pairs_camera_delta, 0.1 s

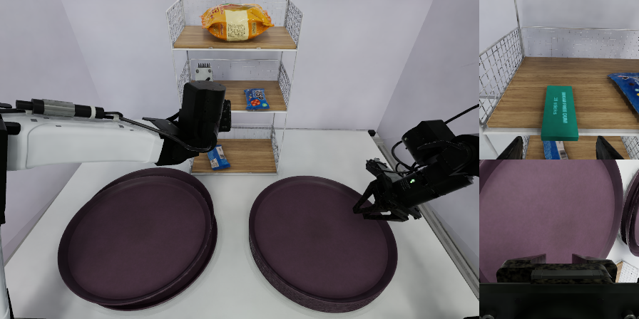R 275 117 541, -56 52 64, -82 -43 -36, 33. L -74 -137 622, -1 -52 85, 100 -2 0, 59. Camera 589, 1 -75 -66

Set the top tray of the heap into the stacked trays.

R: position x=-40 y=+7 z=+7 rotation rx=-0.7 ry=+0.5 rz=+1.7 grip=+1 | L: position x=-22 y=+28 z=-14 rotation rx=-6.4 ry=+2.9 rz=+2.3 grip=+1
